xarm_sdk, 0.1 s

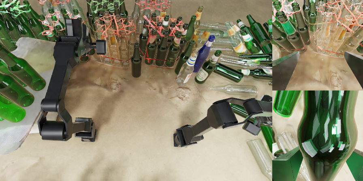R 126 -582 98, 34 -29 -90, -76 47 -44, 62. L 354 234 281, 75 1 -67, 2 -100 0, 85. Camera -174 -3 853, 47 1 -88, 5 -100 2
right.set_servo_cartesian([126.5, -581.9, 97.6, -153.9, -3.6, -123.6])
right.set_gripper_position(610)
left.set_servo_cartesian([354.1, 234.0, 281.4, 179.7, -48.2, 1.4])
left.set_gripper_position(842)

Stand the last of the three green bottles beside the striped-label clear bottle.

right.set_servo_cartesian([127.7, -582.5, 98.8, -153.8, -3.8, -123.4])
right.set_gripper_position(373)
left.set_servo_cartesian([354.1, 233.9, 281.2, 179.7, -48.3, 1.5])
